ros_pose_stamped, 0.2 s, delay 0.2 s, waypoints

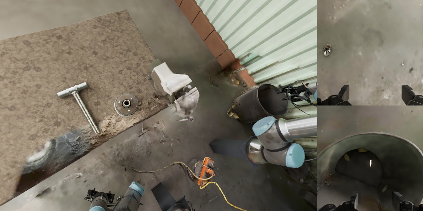R 166 -773 401, 0 0 -100, 98 19 0, 60. L 281 604 130, 2 5 -100, 74 67 5, 88. Camera 525 341 1128, 4 -32 -95, -51 -82 26
right_pose: {position: {x: 0.1658, y: -0.7726, z: 0.4007}, orientation: {x: 0.637, y: 0.771, z: 0.002, w: 0.000}}
right_gripper: {position: 0.0598}
left_pose: {position: {x: 0.2809, y: 0.6044, z: 0.1303}, orientation: {x: 0.405, y: 0.914, z: 0.027, w: 0.001}}
left_gripper: {position: 0.0876}

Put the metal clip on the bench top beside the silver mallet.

right_pose: {position: {x: 0.1661, y: -0.7727, z: 0.4010}, orientation: {x: 0.637, y: 0.771, z: 0.002, w: -0.004}}
right_gripper: {position: 0.0603}
left_pose: {position: {x: 0.1570, y: 0.5778, z: 0.0414}, orientation: {x: 0.489, y: 0.872, z: 0.001, w: -0.001}}
